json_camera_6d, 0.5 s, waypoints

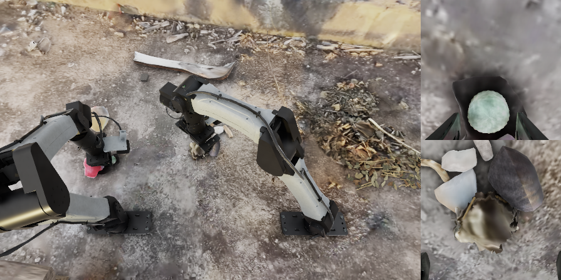R -39 -1 724, 5 48 88, 69 62 -37, 98. L -365 66 752, 2 46 89, 30 85 -44, 43. Camera 733, -2 -46 -89
{"right": {"position": [-0.039, -0.001, 0.724], "rotation": [0.720, -0.626, 0.300, 0.692, 0.617, -0.374], "gripper": 0.098}, "left": {"position": [-0.365, 0.066, 0.752], "rotation": [0.953, -0.277, 0.121, 0.302, 0.846, -0.440], "gripper": 0.043}}

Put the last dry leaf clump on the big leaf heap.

{"right": {"position": [-0.041, 0.026, 0.774], "rotation": [0.756, -0.594, 0.274, 0.653, 0.661, -0.369], "gripper": 0.098}, "left": {"position": [-0.366, 0.050, 0.722], "rotation": [0.954, -0.276, 0.121, 0.300, 0.844, -0.444], "gripper": 0.044}}
